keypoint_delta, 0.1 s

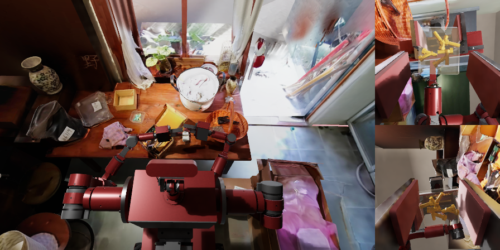R 0 1105 633, -97 0 25, 0 100 0, 36. L -31 1108 604, 99 1 17, 3 -99 -12, 53. Camera 1350, 1 86 51, 100 -1 0

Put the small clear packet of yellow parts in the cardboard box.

R500500500500511500500489500 L503500501500505500500496500
